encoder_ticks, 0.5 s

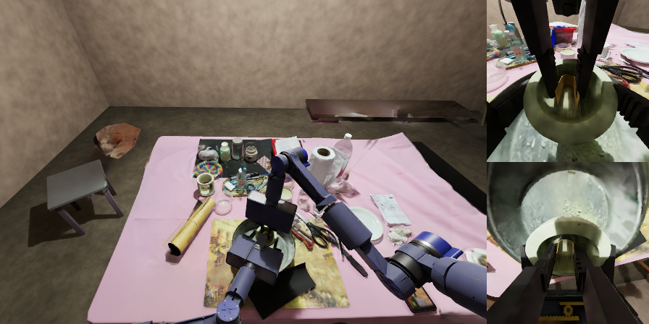R joints -35 95 56 -65 29 110 62, 503 -80 109, -16 7 -98, -43 -90 1, 17. L joints 50 96 -6 -75 39 55 -82, 496 -80 101, 84 -39 -37, -42 -91 0, 71. Base. Camera 130 -1 766, 75 -1 -66, 0 -100 0
1652,3132,2689,1311,2375,3294,2750,17,2616,3135,1975,1197,2493,2678,1120,71,0,0,2048

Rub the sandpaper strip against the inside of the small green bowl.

1660,3133,2692,1329,2375,3292,2745,12,2610,3138,1977,1196,2491,2676,1123,30,0,0,2048
